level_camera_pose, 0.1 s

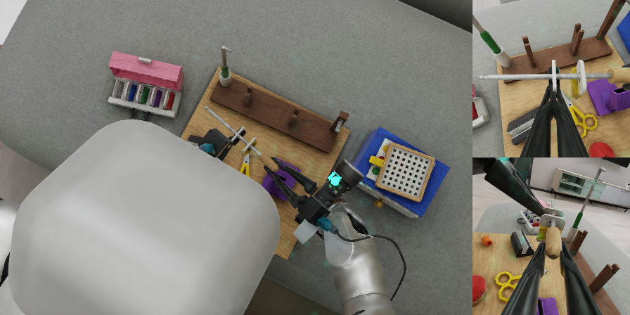R 60 890 127, -74 1 67, 64 -28 72, 13. L -10 886 166, 56 55 62, 74 -1 -67, 2. Camera 1007, 0 99 16, 100 0 0
R515722282426501567564472572013 L497722291556555562574499433002

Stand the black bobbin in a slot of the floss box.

R515722282426501567564472572000 L497722292556556562575499433000
